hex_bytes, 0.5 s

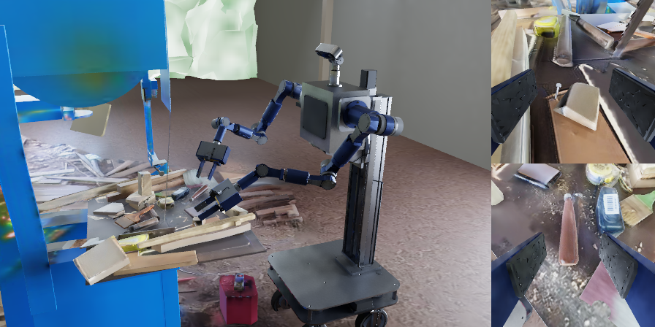R -203 780 1958, -32 74 -59, -90 -5 43, 56. L -184 783 1571, -83 50 -24, -28 0 96, 72. Camera 860, 0 34 94, 100 0 0

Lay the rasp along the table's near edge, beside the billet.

8B97F39248FF7987AA5A881D2C43A27F880D7FC29F
